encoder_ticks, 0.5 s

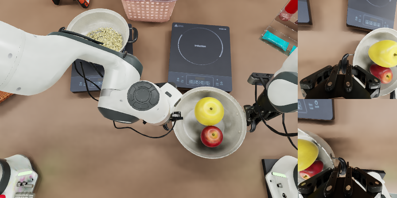R joints 14 -19 14 -171 26 135 4, 199 -380 99, -34 11 -93, -1 -99 -11, 22. L joints -31 28 -38 -124 41 154 -101, 207 -51 95, 10 -21 -97, 0 -98 21, 22. Camera 8 2 853, 35 1 -94, 1 -100 -1
2212,1836,2207,107,2346,3580,2091,22,1690,2366,1618,641,2515,3803,903,22

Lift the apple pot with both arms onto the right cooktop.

2209,1846,2206,109,2344,3585,2091,0,1690,2366,1616,640,2514,3803,907,0
